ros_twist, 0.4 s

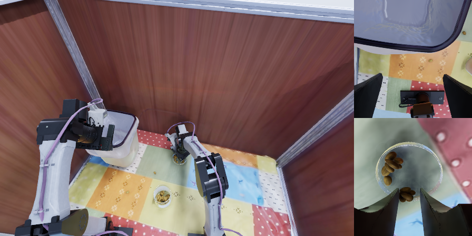R 396 -79 25, 18 19 -96, 71 -71 -1, 29. L 273 270 312, 49 -1 -87, -2 -100 0, 87. Camera -45 -56 871, 67 2 -74, 7 -100 3

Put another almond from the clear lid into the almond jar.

right_twist: {linear: {x: 0.002, y: 0.000, z: 0.001}, angular: {x: 0.00, y: -0.01, z: 0.00}}
right_gripper: {position: 0.030}
left_twist: {linear: {x: 0.000, y: 0.000, z: 0.000}, angular: {x: 0.00, y: 0.00, z: 0.00}}
left_gripper: {position: 0.087}
